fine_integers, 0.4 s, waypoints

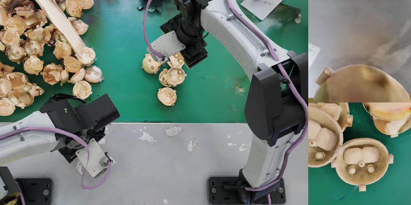R 365 -124 84, 5 10 -99, 82 57 10, 75. L 120 122 42, 1 1 -100, -65 76 0, 51. Camera -7 -8 849, 28 -6 -96, -1 -100 6
36460,-12395,8388,-14520,-27783,-1725,7494,12031,12202,4250,-10860,29319,101,5055

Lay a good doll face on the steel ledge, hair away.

36833,-12453,7448,-13948,-28106,-1370,7579,11930,12184,3444,-10900,29377,123,4043
